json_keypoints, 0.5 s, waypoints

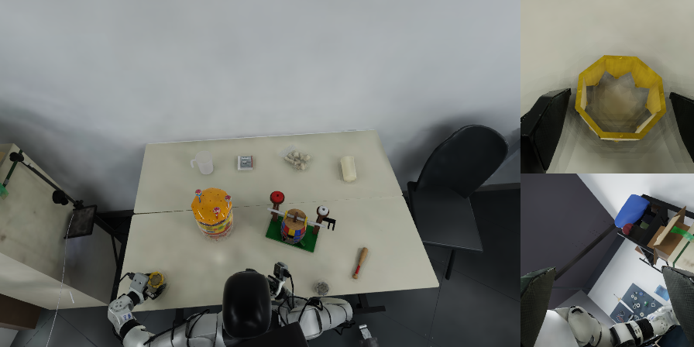R 162 -8 180, 33 66 68, 54 46 -71, 75. L 204 367 16, 68 -44 -58, -54 -84 1, 72. Camera -106 -13 1159, 57 -3 -82, -5 -100 0
{"right": {"points": [121.9, -86.4, 98.6, 136.1, -29.7, 213.7, 187.2, 14.3, 146.2]}, "left": {"points": [121.7, 420.7, 85.1, 179.0, 328.4, 16.3, 228.5, 406.4, 14.9]}}

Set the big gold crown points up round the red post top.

{"right": {"points": [121.9, -86.5, 98.8, 136.0, -29.8, 214.1, 187.5, 14.3, 146.2]}, "left": {"points": [121.7, 420.7, 85.2, 195.6, 354.7, 15.8, 211.8, 380.2, 15.4]}}
